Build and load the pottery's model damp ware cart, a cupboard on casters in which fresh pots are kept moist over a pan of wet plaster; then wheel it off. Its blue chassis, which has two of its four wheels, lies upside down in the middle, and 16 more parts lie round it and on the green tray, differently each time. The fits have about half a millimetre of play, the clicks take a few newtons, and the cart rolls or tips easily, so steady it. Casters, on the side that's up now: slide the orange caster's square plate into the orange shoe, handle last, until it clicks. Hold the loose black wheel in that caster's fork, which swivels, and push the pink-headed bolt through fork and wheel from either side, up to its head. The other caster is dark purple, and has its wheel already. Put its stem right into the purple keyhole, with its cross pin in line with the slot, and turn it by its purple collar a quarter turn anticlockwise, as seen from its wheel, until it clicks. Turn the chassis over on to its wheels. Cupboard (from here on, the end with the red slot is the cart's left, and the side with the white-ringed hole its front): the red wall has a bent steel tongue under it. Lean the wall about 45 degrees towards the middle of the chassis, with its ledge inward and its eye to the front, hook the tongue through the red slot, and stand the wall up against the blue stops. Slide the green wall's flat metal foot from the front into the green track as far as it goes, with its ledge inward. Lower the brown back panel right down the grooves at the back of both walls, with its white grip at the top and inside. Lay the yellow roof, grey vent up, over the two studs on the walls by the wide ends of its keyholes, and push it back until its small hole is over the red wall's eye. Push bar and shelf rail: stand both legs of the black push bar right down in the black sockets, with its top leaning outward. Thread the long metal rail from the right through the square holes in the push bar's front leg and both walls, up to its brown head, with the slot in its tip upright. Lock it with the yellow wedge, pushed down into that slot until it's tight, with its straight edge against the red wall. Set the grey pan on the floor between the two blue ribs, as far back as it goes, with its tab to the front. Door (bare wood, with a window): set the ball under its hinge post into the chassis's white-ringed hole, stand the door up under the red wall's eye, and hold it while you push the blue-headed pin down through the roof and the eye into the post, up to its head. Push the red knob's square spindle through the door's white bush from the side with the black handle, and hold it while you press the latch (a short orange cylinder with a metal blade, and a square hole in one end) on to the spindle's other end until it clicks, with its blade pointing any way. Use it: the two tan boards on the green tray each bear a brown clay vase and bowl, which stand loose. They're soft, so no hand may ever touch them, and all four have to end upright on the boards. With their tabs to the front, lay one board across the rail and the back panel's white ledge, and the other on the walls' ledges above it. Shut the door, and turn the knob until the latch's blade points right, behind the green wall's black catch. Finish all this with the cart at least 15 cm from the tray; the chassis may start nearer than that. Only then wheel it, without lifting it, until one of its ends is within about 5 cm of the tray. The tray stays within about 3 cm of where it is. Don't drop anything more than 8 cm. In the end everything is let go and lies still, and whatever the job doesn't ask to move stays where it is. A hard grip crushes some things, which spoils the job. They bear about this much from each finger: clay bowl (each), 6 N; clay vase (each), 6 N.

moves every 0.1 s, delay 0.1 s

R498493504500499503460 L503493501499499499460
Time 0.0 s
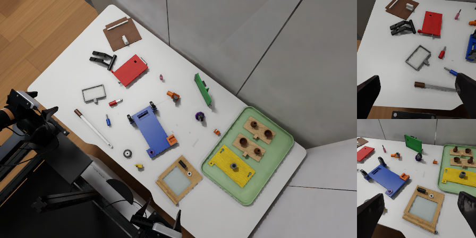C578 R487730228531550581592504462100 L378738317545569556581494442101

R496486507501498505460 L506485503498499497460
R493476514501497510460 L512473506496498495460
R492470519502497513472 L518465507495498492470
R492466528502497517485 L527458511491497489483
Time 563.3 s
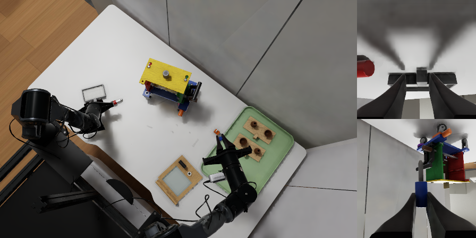C578 R534734284479548585403501475014 L406793333485578561403501475031

L495505503501499501469
L495504502501499501469
L495503501501499501482
L495503501501498501487
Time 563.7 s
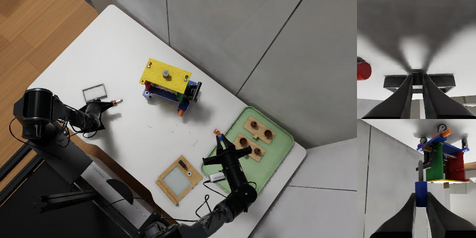C578 R534734284479548585403501475014 L405794334485578561403501475014

L495503501500498501487
L495503501500498501487
L495503501
L496503501
L496503500
L496503500
L496503501
L496503501
L496503500
L496503500
L496503501
L495503501
L496503501
L496503500
L496503500
L496503501
L496503501
L496503501
L496503500
L496503500
L496503501
L496503501
L496503501
L496503500
L496503500
L496503500
L495503501
L496494501
L497486500
L500474498500500501490
L503465497501501501490
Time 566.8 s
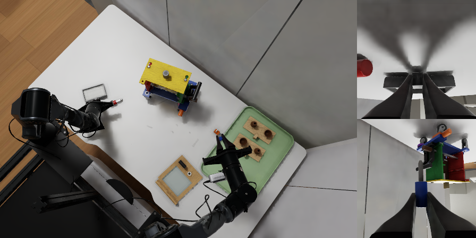C578 R534734284479548585403501475014 L406792334486578560403501476014

L511465491502504502490
L522469485502507501490
L524477484501507500490
L527482482501508500490
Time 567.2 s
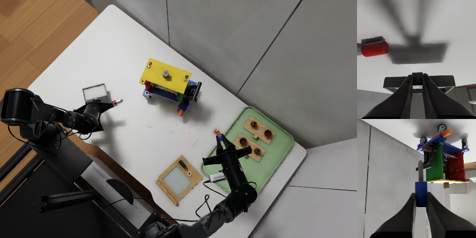C578 R534734284479548585403501475014 L410783331489578561402501482014

L530485480501509501490
L528487481501508501490
L530489481501508501490
L531491480501508501490
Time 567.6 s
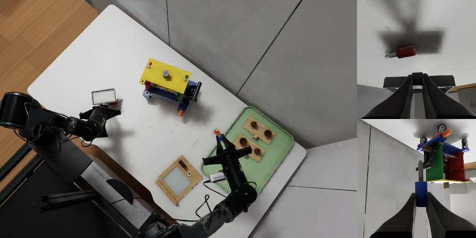C578 R534734284479548585403501475014 L420778324497578562400502492014

L528493482502508501490
L531493482502508501490
L533494483502509502490
L530494485502508502490
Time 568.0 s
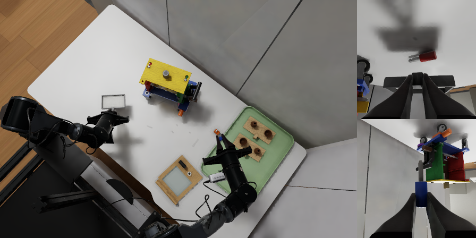C578 R534734284479548585403501475014 L430777318503578562400502503014

L532494486501508501490
L534495486501508501490
L531495488502507501490
L534496488502508501490
